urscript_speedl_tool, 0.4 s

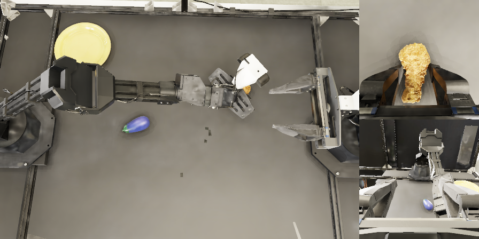R 181 532 174, -100 -7 0, 0 -3 100, 63. L 173 837 321, 46 81 36, 60 2 -80, 37. Camera 856, -1 96 27, 100 1 0

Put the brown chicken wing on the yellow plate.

speedl(in_tool([0.000, 0.000, 0.000, 0.00, 0.00, 0.00]), a=5) # right
rq_move(2) # right
speedl(in_tool([-0.015, -0.169, -0.175, 0.46, -0.01, -0.65]), a=5) # left
rq_move(135) # left
